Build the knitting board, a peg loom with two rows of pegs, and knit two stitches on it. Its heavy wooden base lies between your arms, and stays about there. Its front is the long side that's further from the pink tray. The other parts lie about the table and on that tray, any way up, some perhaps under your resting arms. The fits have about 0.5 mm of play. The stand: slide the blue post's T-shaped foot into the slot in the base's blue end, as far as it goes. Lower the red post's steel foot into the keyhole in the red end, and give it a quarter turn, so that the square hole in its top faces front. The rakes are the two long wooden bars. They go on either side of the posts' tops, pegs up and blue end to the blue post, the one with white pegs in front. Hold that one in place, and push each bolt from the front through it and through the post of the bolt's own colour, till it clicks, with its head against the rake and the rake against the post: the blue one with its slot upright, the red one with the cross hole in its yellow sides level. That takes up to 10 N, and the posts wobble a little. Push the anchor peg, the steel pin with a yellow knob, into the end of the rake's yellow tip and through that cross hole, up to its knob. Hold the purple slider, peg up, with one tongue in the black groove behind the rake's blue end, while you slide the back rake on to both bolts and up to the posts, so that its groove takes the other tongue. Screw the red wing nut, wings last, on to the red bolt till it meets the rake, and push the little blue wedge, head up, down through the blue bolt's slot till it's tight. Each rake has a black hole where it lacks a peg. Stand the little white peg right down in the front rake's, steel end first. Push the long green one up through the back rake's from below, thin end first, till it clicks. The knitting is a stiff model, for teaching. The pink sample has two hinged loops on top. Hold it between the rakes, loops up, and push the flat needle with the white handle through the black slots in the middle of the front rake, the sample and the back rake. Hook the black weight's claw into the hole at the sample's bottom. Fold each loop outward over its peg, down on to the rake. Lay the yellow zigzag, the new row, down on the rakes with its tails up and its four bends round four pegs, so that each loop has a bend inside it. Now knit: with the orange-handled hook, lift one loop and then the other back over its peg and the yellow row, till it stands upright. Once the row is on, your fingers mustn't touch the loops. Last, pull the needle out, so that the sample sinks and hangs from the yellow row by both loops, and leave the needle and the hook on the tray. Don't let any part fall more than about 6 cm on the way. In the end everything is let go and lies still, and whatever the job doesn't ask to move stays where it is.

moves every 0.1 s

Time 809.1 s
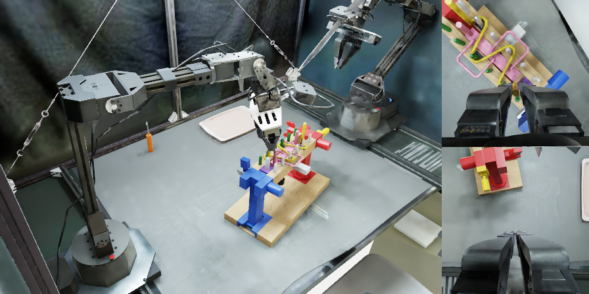C537 R584620497467590473561499421000 L531640429529596502493500600008

L501500501500500501518
L501500502500500500513
L502499502
L502499502
L502500502
L501499502
L501500503
L501500503
L501500503
L501500503
L502500502
L501499502
L501500502
L501501503
L501500502
L501500502
L501501502
L501500502
L501501502
L501501502
R491492494499500501540 L498489502
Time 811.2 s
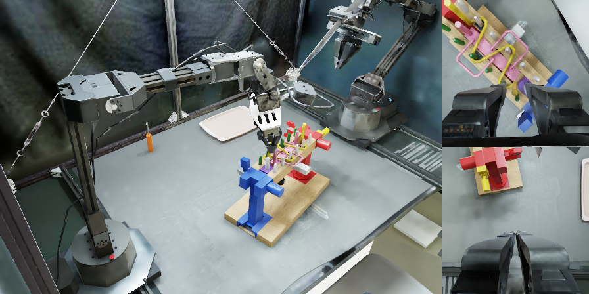C537 R584619497466590473561499421006 L531639429528596501494501600023

R482482487498501502540 L494479501
R472484481497502503529 L492470501
R467488478496502504509 L491465500
R464491478495503505500 L490463500501498499500
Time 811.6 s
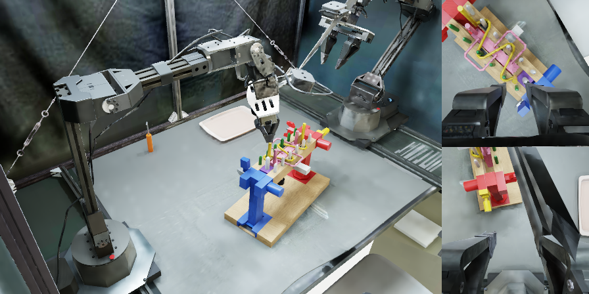C537 R575615491463588470561499421040 L528630428528596501494501600023

R463494479495503505500 L485464497501496499500
R462496480495503505500 L480465495501495498500
R462497480494503505500 L477465495502494498500
R474496487496503504500 L484476497502496499500
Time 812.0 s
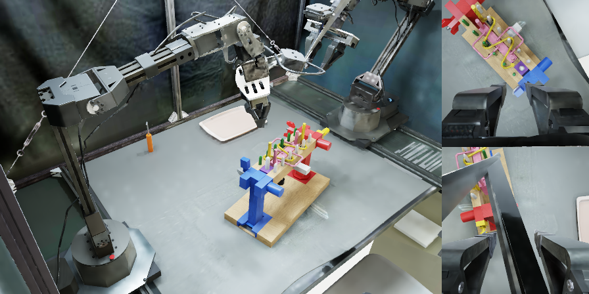C537 R562615483458585467559498419040 L522619426529596504489500599023

R473497488496503504500 L481480496501495499500
R469499486496503505500 L476480493501493498500
R465499485495503506500 L472478492502492498500
R473498490496503505500 L478487494501494499500
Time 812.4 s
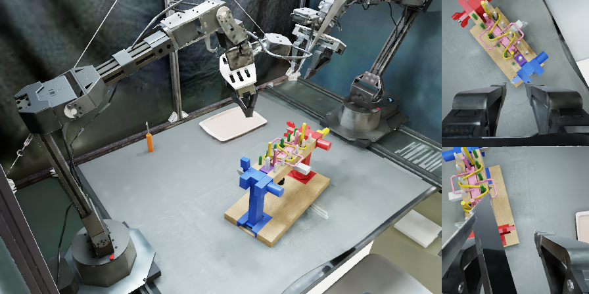C537 R552616478454582465557497418040 L514611424533594508482498598023

R477498493496503504500 L480493495500495500500
R479498494496502504500 L481497495500495501500
R480498495496502504500 L482497495500495500500
R483497496497502503500 L485499496500496501500
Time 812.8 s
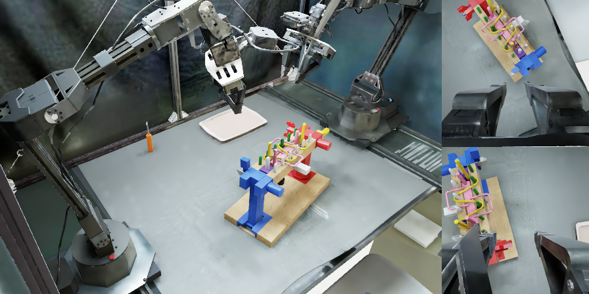C537 R545618475451579464555496417040 L508607421534593510478498598023

R486496497498502503500 L488501498500496501500
R488496497498502503500 L490502498500497501500
R489495498498502503500 L492502499499497501500
R491495499497502502500 L493502499499497502500
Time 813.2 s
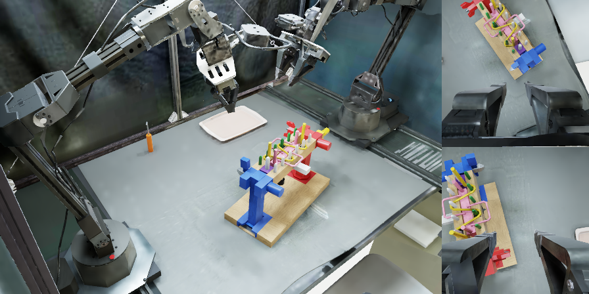C537 R542619473450578463555496417040 L505606420535593511475497597023

R491494499497502503500 L493502499499497502500
R490495500498502503500 L493503499499497501500
R493495501 L495503500
R496494502 L498505501
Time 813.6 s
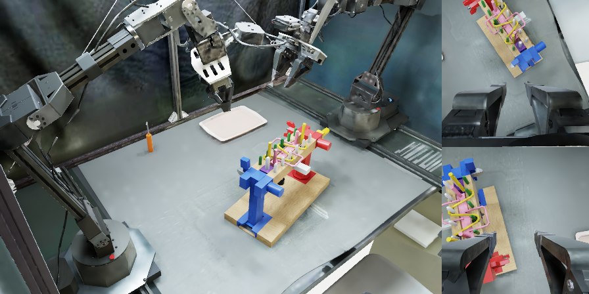C537 R539619473448577463555496416040 L503605419535593512474497596023

R498493503 L499506502
R498493503 L500506502
R498492503 L500506502
R498493502 L501505502
R498494503 L500505502
R498493503 L501505502
R499493503 L501505502
R498493503 L501505502
R499493503 L501505502
R498492502 L501505502
R498493503 L501505502
R499493503 L501505502
R485497499497502503500 L488503497500496501500
R471501495495503505500 L475501491500493499500
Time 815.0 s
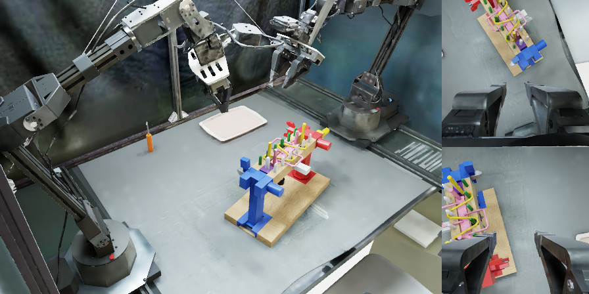C537 R537620472447576463554496416040 L500605418535593513471498596023

R461504493494505506500 L466497487501491498500
R471500495496504505500 L476500492501494499500
R472501496496503506500 L476505492500494499500
R467502496495504507500 L472510490500492499500
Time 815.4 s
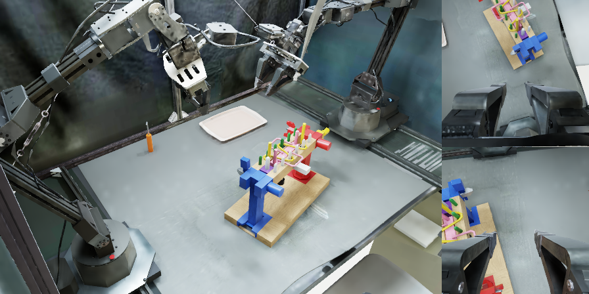C537 R526624469443572461551495414040 L490604414538591517463498593023

R463503497495505507500 L469510489500491498500
R472500499496504506500 L478508493500493499500
R476499500497503505500 L483512495500495500500
R479497501497503505500 L486515496500495500500
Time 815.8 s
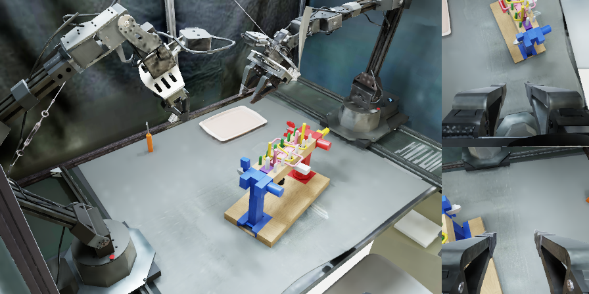C537 R516628467438569461548495413040 L481606410540589521455498589023

R480497502497503505500 L488515497500495500500
R483495502497503505500 L491514498500496501500
R485494502497503505500 L494511499
R487492503497502504500 L495510499499498501500
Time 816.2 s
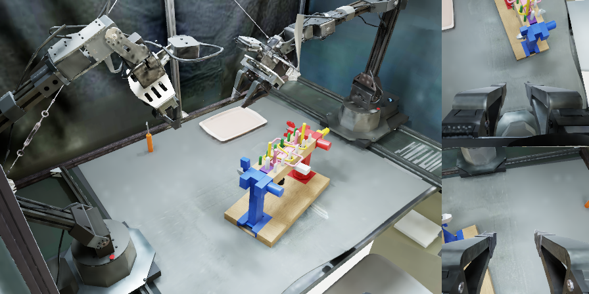C537 R511631466436566462547494412040 L477609409540589524451498587023

R489492504497502504500 L496510499
R489492504498502504500 L497510499
R490492503498502504500 L497509500499498501500
R491492502498502504500 L497509500
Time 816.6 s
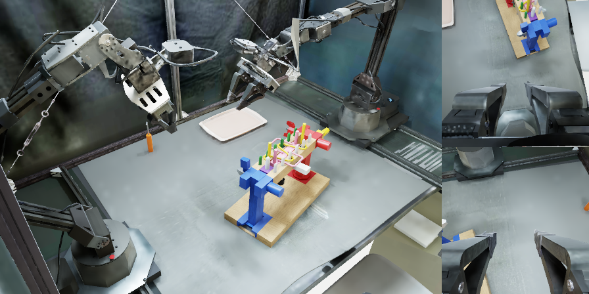C537 R508632466434565462546494411040 L475611408541588524451499587023

R493491504498502503500 L499508501
R495489504498502503500 L500506502
R497488504498501503500 L502506502
R497488504498501503500 L502506503499498502500
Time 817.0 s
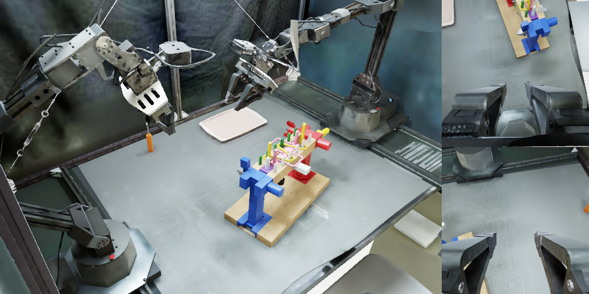C537 R507632466433564461546494411040 L475611407541588525450499586023

R498489504 L502505502
R498489505 L502505502
R498490505 L502505502
R498489505 L503505501
R498489504 L503505502
R498489504 L503505501
R498489504 L503505502
R499490504 L503505502
R498489504 L503505502
R498489504 L503505501
R500490503 L502505502499501503500
